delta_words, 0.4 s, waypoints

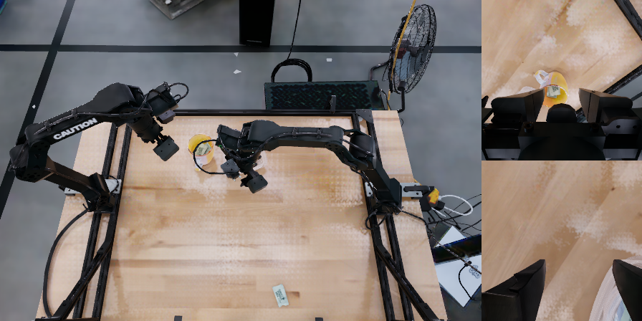R -8 938 374, -26 95 -16, -56 -1 83, 49. L -234 816 435, 13 98 12, -67 0 74, 49. Camera 1039, 0 91 42, 100 0 0

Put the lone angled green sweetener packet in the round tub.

R right 29 down 32 near 188 tipaway 4 ccw 35 tipright 2 open 1 L right 0 open 1
